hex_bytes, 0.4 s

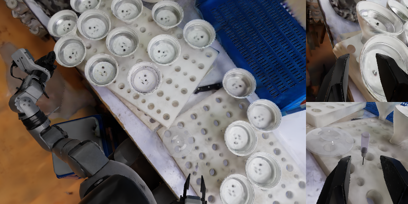R 144 786 -77, 18 21 96, 97 -20 -14, 37. L -360 708 334, -1 47 89, 86 -45 25, 33. Camera 849, 0 97 23, 100 0 0

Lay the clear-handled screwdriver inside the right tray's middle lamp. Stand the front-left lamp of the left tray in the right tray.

8008008008008008008ED7E17C484189A8407689A2
